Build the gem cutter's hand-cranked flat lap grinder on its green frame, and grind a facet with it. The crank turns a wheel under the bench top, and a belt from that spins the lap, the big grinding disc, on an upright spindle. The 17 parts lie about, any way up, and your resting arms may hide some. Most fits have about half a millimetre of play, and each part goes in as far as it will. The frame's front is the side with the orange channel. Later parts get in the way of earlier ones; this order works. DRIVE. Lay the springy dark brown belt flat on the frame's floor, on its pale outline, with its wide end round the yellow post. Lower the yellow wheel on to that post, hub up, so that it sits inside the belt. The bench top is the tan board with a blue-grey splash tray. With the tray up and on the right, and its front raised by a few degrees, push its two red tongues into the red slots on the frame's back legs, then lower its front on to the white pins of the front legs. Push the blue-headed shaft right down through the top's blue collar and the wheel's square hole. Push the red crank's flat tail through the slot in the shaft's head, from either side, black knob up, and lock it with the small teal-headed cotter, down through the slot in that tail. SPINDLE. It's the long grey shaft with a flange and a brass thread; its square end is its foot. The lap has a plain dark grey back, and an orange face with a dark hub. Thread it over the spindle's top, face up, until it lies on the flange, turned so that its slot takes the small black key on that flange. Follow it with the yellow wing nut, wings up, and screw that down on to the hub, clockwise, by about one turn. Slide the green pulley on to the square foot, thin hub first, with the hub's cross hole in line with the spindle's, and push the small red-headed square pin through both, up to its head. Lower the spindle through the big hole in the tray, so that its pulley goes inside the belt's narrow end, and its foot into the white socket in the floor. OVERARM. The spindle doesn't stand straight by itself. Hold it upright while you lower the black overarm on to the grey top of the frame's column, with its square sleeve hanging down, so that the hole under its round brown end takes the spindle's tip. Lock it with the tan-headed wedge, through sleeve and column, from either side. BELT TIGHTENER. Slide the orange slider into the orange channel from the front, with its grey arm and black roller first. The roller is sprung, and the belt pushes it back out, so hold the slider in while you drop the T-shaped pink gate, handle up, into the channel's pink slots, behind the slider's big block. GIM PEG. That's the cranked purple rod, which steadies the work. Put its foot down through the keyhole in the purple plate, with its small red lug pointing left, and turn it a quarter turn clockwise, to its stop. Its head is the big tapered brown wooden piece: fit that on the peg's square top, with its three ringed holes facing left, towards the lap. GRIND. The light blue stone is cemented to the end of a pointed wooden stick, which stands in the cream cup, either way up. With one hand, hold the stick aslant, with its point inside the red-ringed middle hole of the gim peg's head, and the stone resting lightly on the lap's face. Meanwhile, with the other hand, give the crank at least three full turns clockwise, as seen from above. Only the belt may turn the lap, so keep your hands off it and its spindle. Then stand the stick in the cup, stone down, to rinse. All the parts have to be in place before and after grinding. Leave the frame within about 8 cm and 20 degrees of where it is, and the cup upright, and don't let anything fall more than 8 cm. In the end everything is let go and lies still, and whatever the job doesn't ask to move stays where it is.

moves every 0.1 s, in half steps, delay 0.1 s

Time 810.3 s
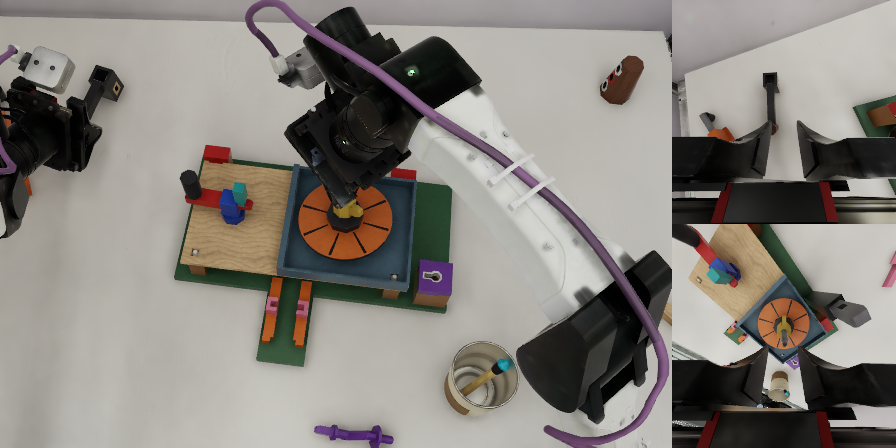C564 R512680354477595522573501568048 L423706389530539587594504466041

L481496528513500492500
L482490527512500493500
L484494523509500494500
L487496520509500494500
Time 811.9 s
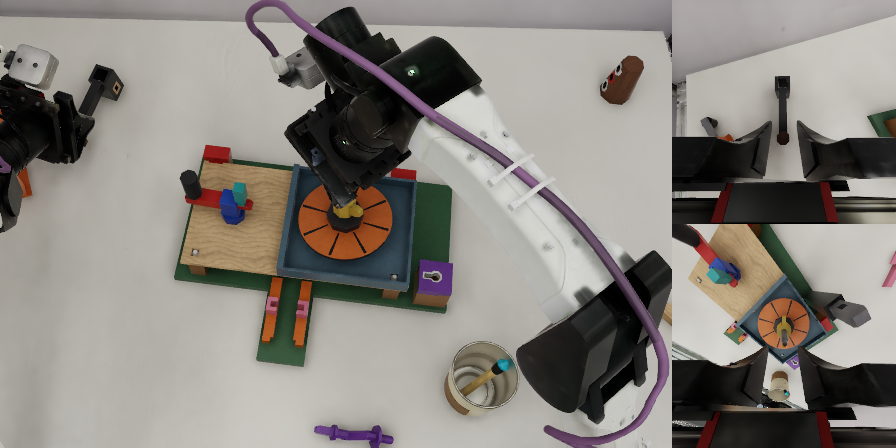C564 R512680354477595522573501568048 L419708394530533590595500468041

L503504499
L503504499
L503504499
L503504499
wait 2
L508508517
L512514532500502500500
L513516538
L516516537
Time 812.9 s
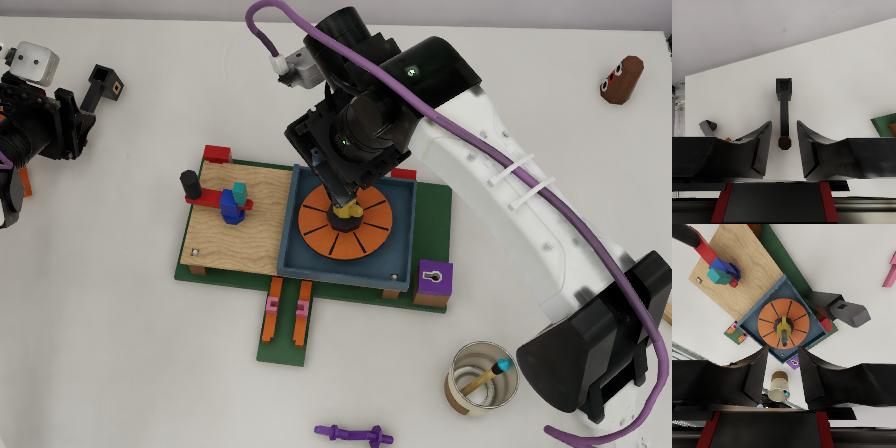C564 R512680354477595522573501568048 L419709397531532590595500468041

L517510528
L511504527
L505504518
L502508516
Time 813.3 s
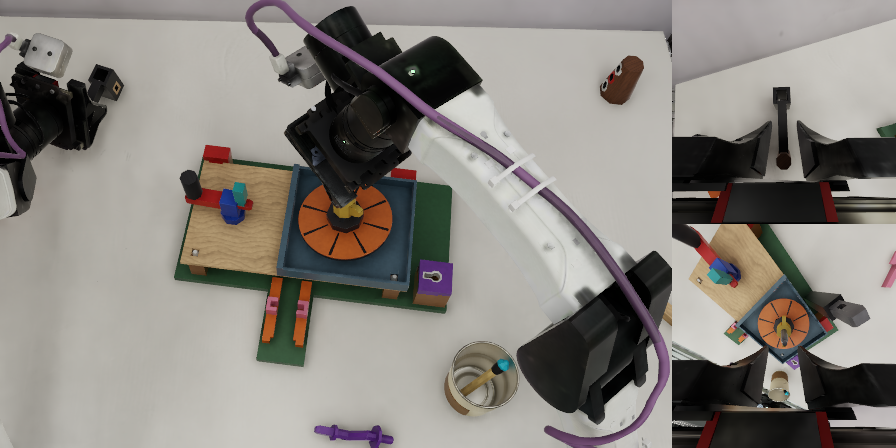C564 R512680354477595522573501568048 L422710402532531589594500466041

L503512514496496502500
L506512516496496502500
L508514517494496501500
L507514512494496501500
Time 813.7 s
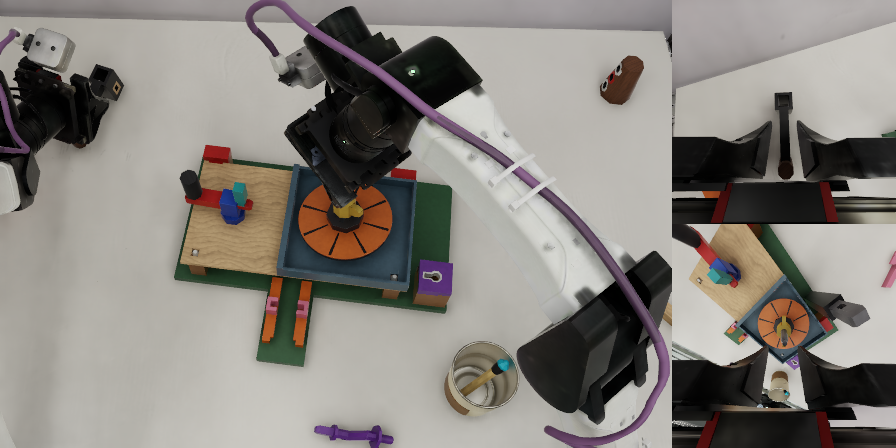C564 R512680354477595522573501568048 L422711405532530590594501466041

L503512507494496501500
L500514500493496500500
L498512499493496500500
L499512497493496500500
